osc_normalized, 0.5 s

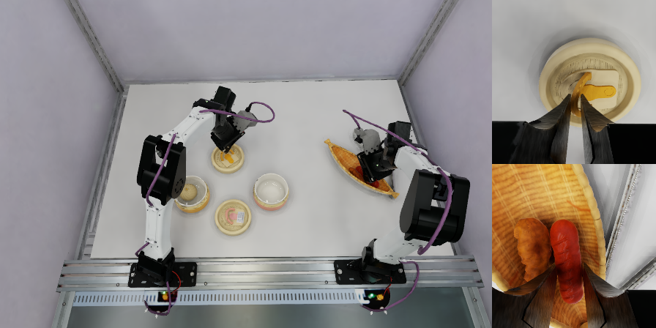R 303 -357 30, 37 16 -92, 42 -91 2, 27. L 413 120 45, 18 -28 -94, -85 -53 0, 9. Camera -172 36 968, 49 2 -87, -1 -100 -2

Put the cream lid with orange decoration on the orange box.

[-0.013, 0.114, 0.577, -0.018, 0.033, 0.009, 0.82, -0.018, 0.017, 0.416, -0.002, -0.005, 0.000, 1.00]
